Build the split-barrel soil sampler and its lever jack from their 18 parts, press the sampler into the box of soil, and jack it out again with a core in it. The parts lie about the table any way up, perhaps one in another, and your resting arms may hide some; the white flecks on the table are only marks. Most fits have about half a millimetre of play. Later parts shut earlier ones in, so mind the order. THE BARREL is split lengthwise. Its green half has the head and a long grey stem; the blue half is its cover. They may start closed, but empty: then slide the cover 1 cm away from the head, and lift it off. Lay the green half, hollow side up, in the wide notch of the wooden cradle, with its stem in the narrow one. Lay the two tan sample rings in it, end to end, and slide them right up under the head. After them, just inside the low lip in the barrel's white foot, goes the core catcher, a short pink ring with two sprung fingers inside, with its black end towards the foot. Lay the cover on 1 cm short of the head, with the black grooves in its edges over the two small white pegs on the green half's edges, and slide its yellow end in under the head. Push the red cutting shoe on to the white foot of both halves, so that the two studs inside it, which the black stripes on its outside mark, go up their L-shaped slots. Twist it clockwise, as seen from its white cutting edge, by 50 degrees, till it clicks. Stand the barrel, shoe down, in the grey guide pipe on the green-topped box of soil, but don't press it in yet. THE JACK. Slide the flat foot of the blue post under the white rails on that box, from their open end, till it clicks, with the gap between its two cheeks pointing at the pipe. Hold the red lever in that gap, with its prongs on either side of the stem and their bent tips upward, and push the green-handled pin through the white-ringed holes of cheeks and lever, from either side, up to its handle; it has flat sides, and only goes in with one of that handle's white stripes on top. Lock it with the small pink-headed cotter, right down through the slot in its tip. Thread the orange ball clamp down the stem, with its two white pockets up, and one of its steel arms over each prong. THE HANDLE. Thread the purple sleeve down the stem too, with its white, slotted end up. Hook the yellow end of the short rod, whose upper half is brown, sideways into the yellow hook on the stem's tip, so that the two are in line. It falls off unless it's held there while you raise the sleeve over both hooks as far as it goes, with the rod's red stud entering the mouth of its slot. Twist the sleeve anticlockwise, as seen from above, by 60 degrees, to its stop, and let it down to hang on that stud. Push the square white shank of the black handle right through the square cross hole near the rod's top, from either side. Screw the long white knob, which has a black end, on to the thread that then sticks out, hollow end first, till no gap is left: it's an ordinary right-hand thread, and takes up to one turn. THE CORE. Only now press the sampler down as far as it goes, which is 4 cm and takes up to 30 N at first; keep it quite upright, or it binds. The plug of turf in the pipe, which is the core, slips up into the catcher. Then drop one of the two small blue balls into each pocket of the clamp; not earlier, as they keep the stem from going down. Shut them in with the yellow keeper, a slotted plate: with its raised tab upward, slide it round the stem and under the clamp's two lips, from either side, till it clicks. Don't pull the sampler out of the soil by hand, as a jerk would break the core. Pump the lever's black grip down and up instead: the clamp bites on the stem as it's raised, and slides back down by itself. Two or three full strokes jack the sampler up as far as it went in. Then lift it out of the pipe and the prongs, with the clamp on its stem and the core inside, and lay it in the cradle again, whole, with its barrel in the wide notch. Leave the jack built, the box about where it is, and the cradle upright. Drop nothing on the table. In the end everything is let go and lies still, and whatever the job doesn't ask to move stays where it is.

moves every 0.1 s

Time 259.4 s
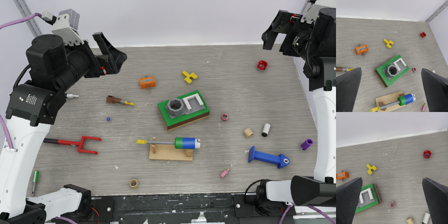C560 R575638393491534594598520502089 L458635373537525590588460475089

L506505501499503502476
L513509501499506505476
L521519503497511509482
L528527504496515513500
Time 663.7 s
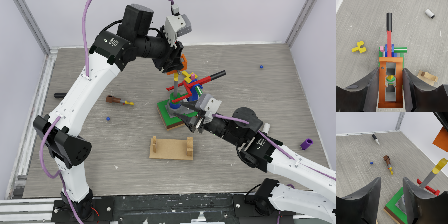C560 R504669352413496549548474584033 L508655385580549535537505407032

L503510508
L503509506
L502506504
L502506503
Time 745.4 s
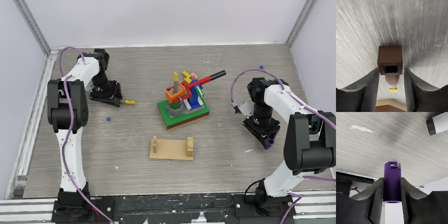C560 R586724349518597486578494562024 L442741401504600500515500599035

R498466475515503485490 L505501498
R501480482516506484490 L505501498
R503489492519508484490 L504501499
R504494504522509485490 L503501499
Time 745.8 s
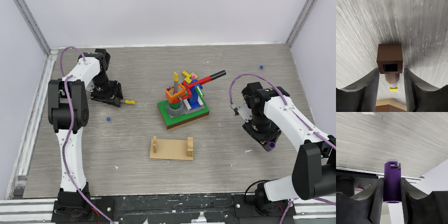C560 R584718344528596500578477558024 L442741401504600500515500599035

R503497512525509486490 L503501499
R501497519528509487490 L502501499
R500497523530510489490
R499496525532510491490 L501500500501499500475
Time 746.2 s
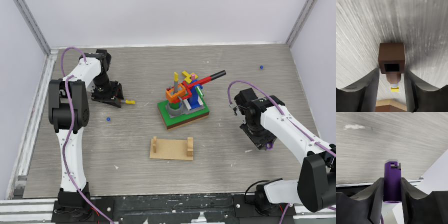C560 R583719346537591517579460546024 L443741400504600499515500599032

R498495527533511492490 L500499501501499500475
R497493528534511494490 L500499501501500500482
R495492529534511495490 L499499499500500501491
R495491528534511497490 L499499499500500501491
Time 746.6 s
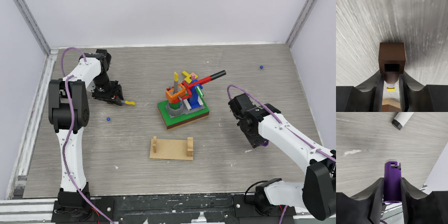C560 R581720351542584535580448529024 L443741401505600500515499599020

R494489528535511498490 L499499499500500501491
R493487527535511500490
R492486526535511501490
R491485526535511503490
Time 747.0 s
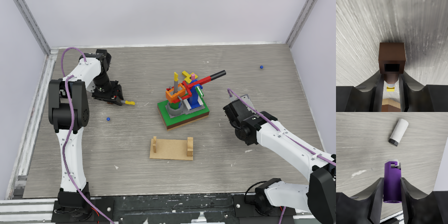C560 R578720356543574551583445510024 L443741401505600500515499599020

R490484525536512504490
R489483524536512505490
R489482524536512506490
R489481524536511508490
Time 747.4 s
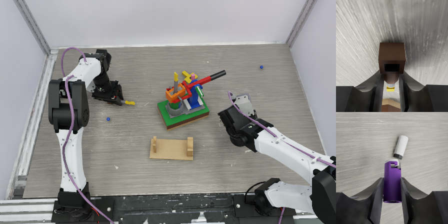C560 R574720360544563565586449491024 L443741401504600500515499599020

R489481524535511509490
R487481524535511511490
R485481524535511512490
R484483525535511514490
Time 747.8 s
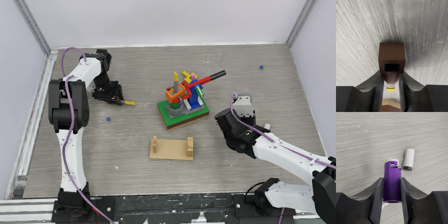C560 R570719365543550575589462475024 L443741401504600500515499599020

R484485526534511515490
R484492531532510515490
R484497535530510515490
R486504538528509514490
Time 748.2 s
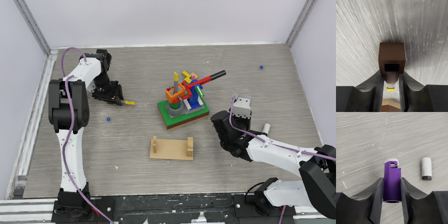C560 R566721370542541581590476465024 L443741401504600500515499599020

R488505538526508513490
R492498531523506511490
R497495525520506510490
R499493519518506508490
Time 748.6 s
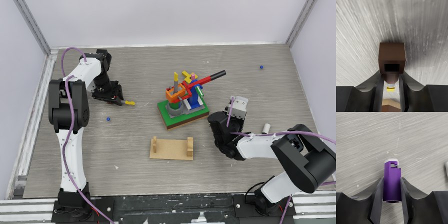C560 R562729378541534584591490459024 L443741401504600500515499599020

R501496515515505506490
R502498510512505504490
R504496508511505503490
R503493507510504502490
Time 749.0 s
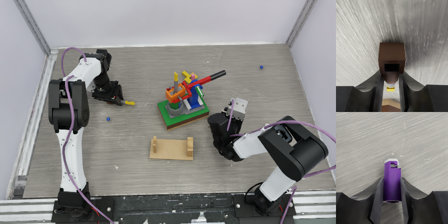C560 R562733380541532585591495458024 L443741401504600500515500599020

R504494505509504502490
R505495503507504501490
R505496503507504501490
R505497503507504500490
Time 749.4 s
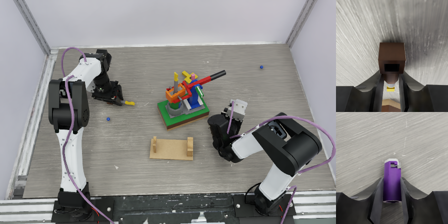C560 R561735381541531586591497458024 L443741400504600500515500599020

R505495502506504500490
R505492502506504500490
R505487502507504501490
R505487502507504501490
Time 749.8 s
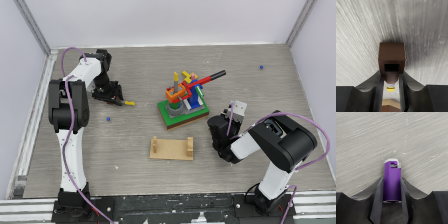C560 R561736381541531586591497458024 L443741400504600500515500599020

R505488502506504500490
R505488502506504500490
R505489501505504500490
R504492501504503500490
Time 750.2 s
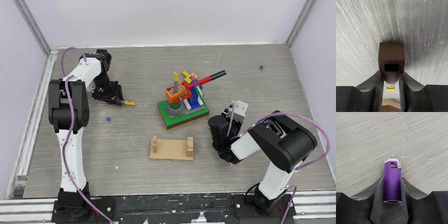C560 R562734381543528586590498456024 L443741400504600500515500599020

R503494500
R501496500
R500497500
R499499501
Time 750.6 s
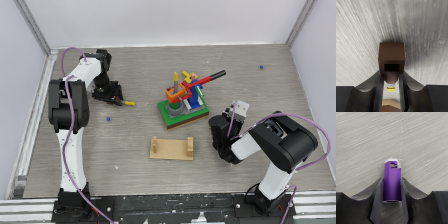C560 R563733381544526586589499454024 L443741400504600500515500599020

hold
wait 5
R499505500
R499507500
R499508500
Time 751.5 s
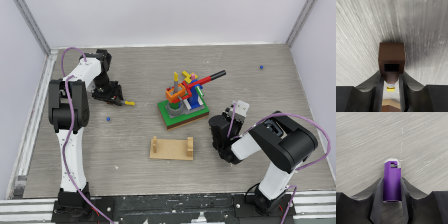C560 R563733382544525586589500454024 L443741400504600500515500599020

R500510500
R500512499
R500511499
R500510499
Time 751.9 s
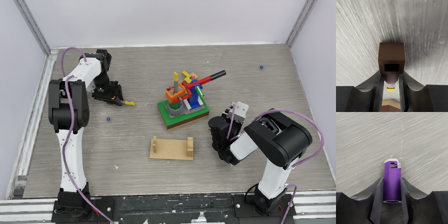C560 R563735382545526586589500454024 L443741400504600500515500599020

R499508499
R499507499
R500508499
R500507499
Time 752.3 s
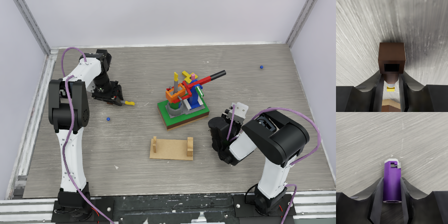C560 R563736382544525586589500454024 L443741400504600500515500599020

R500506499
R500505499
R500505498
R500505498
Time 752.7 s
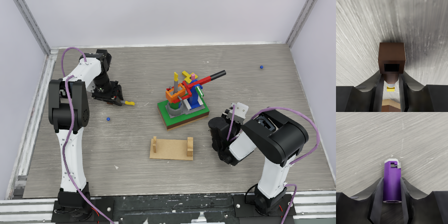C560 R563736382544525586589500454024 L443741400504600500515500599020

R500505498
R499504499
R499502500
hold
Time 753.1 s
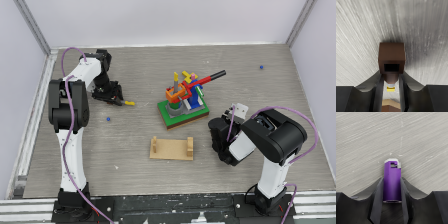C560 R563737381545525586589499454024 L443741400504600500515500599020

hold
hold
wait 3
R499501500500499500522
R499501500500499500522
